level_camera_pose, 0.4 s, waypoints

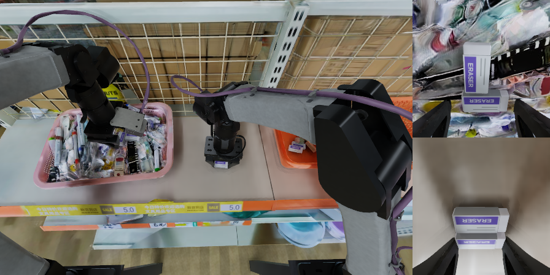R 47 535 236, -1 98 -18, 100 -1 -9, 41. L -247 448 285, 0 100 0, -5 0 -100, 60. Camera 554, 0 85 53, 100 0 0
R512634309499598482600499491041 L438612321500600500495500400060

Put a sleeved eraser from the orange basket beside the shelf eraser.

R512634309499598482600500491031 L438613321499600499495499400060
